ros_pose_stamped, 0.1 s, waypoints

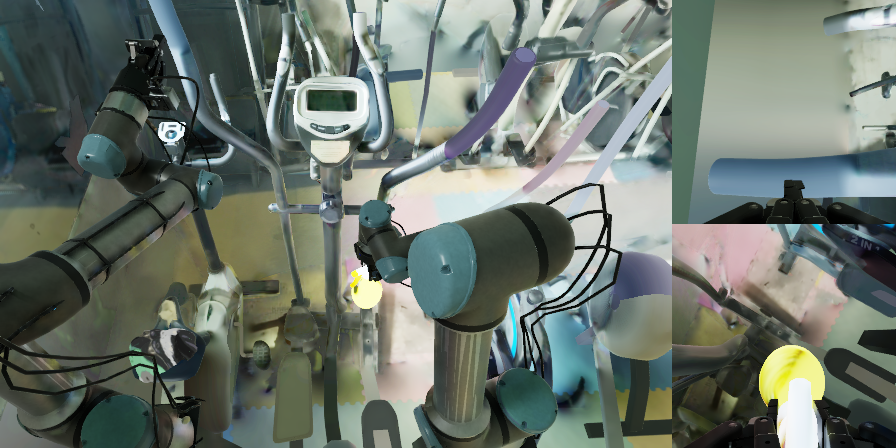R 417 -142 962, 0 0 -100, -89 -46 0, 32. L 688 305 1562, 96 -22 15, 15 -3 -99, 1. Camera -132 -24 2043, 56 -2 -83, -6 -100 -1
right_pose: {position: {x: 0.4170, y: -0.1425, z: 0.9619}, orientation: {x: 0.854, y: -0.520, z: 0.001, w: 0.002}}
right_gripper: {position: 0.0325}
left_pose: {position: {x: 0.6885, y: 0.3049, z: 1.5621}, orientation: {x: -0.407, y: 0.508, z: -0.593, w: 0.474}}
left_gripper: {position: 0.0008}

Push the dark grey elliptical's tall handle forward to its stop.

right_pose: {position: {x: 0.4730, y: -0.2062, z: 0.9019}, orientation: {x: 0.885, y: -0.466, z: 0.002, w: 0.001}}
right_gripper: {position: 0.0000}
left_pose: {position: {x: 0.6885, y: 0.3049, z: 1.5621}, orientation: {x: -0.403, y: 0.515, z: -0.593, w: 0.469}}
left_gripper: {position: 0.0004}
